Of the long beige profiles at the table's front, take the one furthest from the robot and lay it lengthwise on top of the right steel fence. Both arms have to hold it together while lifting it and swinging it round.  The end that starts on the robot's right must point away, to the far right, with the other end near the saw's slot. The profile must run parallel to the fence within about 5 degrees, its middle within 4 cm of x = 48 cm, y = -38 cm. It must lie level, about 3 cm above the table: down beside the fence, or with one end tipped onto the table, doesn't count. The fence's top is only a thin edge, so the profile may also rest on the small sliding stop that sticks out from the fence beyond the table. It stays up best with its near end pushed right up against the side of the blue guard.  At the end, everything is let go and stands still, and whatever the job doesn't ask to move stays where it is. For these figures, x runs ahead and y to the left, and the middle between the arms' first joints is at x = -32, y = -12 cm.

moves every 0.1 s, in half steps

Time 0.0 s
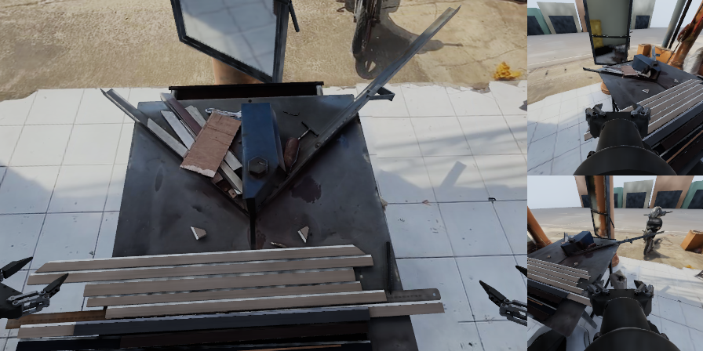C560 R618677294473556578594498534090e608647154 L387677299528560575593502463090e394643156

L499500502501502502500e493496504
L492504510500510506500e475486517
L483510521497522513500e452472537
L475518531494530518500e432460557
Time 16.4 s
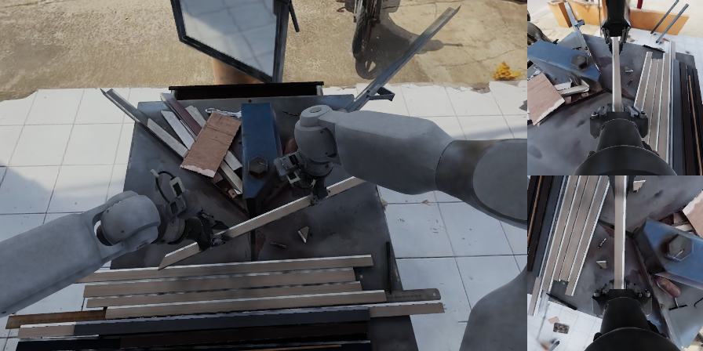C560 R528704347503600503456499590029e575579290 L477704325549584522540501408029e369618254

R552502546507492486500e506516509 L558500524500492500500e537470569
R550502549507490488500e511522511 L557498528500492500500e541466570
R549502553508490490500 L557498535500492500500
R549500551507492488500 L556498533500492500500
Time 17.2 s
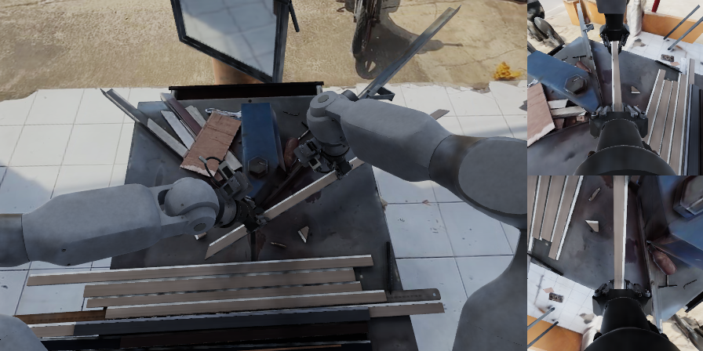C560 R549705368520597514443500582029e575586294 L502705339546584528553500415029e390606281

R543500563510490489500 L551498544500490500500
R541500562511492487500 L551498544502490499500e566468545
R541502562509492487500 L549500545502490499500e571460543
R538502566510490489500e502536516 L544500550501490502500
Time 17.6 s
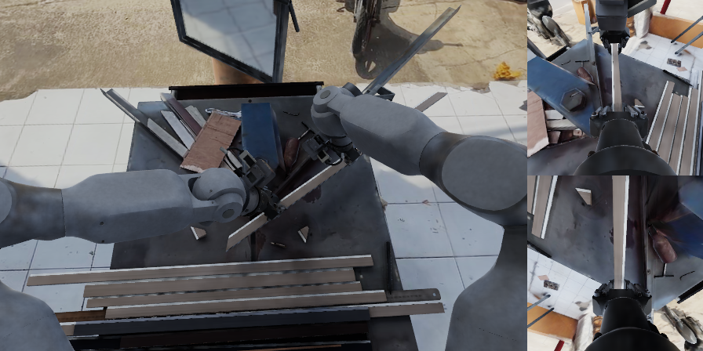C560 R557705381527594522437500578029e572589297 L512705347543584532559500419029e403601291

R538500566510492489500e508538514 L547498552500490500500
R538500565510492489500 L547500552502492499500e568480532
R537500569511492489500 L545500554502490499500e574474528
R533500572511492489500 L543498555501490502500
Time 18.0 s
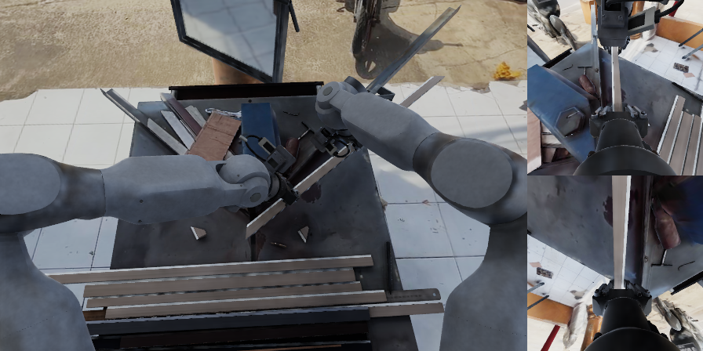C560 R563705392531591529433500574029e572595299 L520705356541584534564500423029e415599296

R533500572510492489500 L542498557500490500500
R533500572510492489500e494546516 L542498559502490499500
R533498570511492489500e498548515 L541500555502490499500e563496519
R522502544507496494500 L528500536e548488510
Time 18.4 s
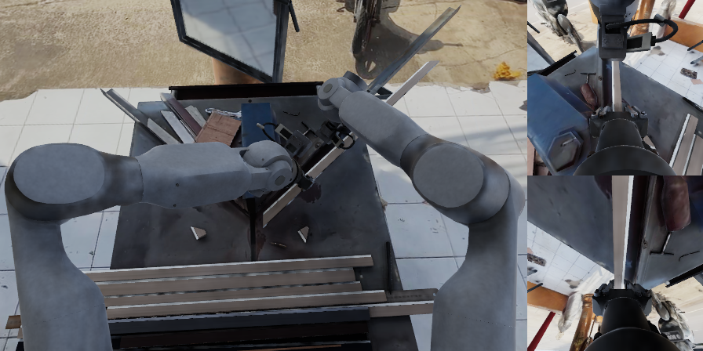C560 R569706406536586537428500569029e570604302 L529706367538584537569501428029e428599301

R517500539507496496500 L521498532500496500500
R511496543507494496500 L517496533
R514498538505496495500 L520498530499496498500
R513498532505498495500 L517500525499496498500
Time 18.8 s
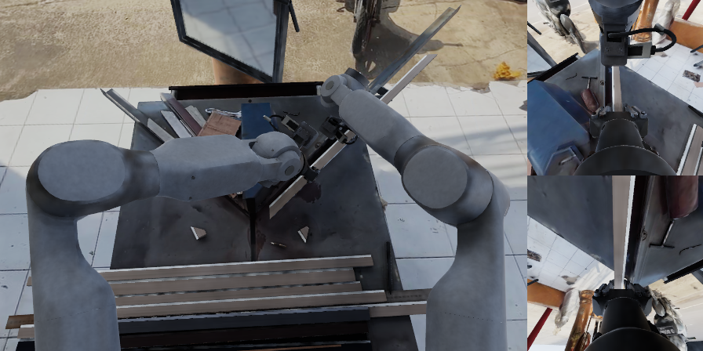C560 R571706413536584541426500567029e568608304 L532706373537584538571501429029e433599303

R511498526505498495500e503528505 L515500519500496500500
R510498522503498497500e509526504 L512498515
R507500517502498499500 L509500512
R506498515 L509500510500498500500
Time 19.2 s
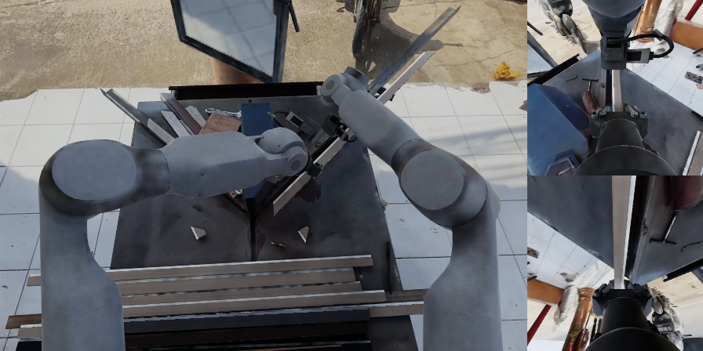C560 R573706417537583542425500566029e568612304 L534706375537584539572501431029e436600304

R506498513503498497500 L507500511
R506498513 L506500509
R506498513 L506498509
R506498513503500497500e504518501 L506498509499498498500
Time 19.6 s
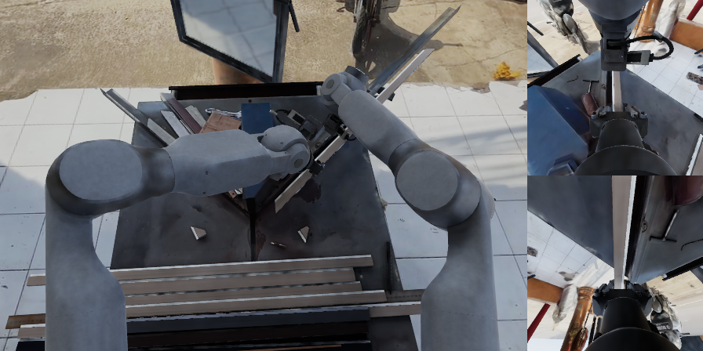C560 R573706419538582544424500565029e567614305 L534706377536585539573501431029e438601304

R504498509e508514500 L507498504
R503500503 L504500501e508494500
R505498503 L504498501e508492498
R503496503
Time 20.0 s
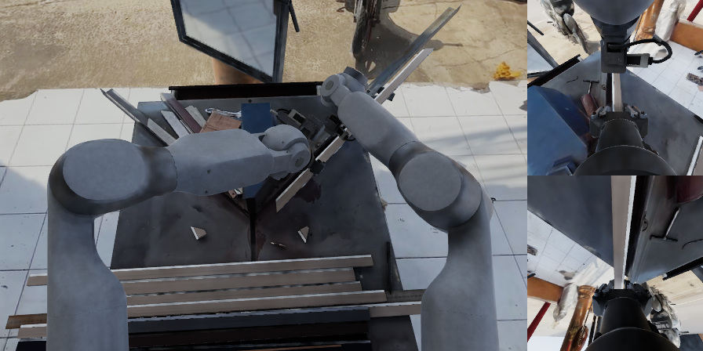C560 R574706419538581544424500565028e568616305 L535706378536585539573501432029e439600304

R501496504
R501496504
R503496503
R502498501
R501498502
R501496502
R501496504
R501496504
R501496504
R501496502
R501496502
R490498511 L487500512
R480498520500502500500 L473502524500502500500
R471500524 L464504530501504502500
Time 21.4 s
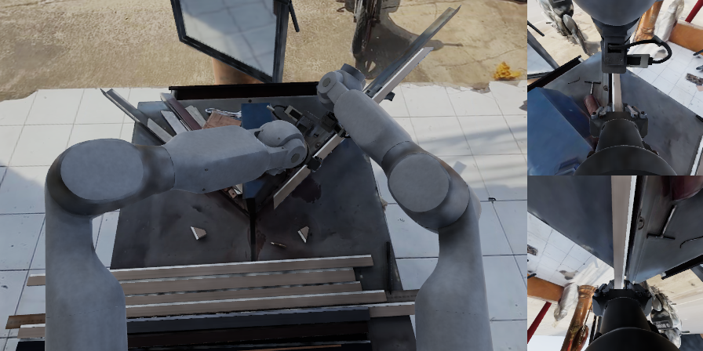C560 R573706421539581544425500566028e565618306 L534705380537584539572500431029e438600304

R471502524502504499500 L464506528
R480504518 L473508522
R485506512 L479510516500500500500
R493506506 L485512512
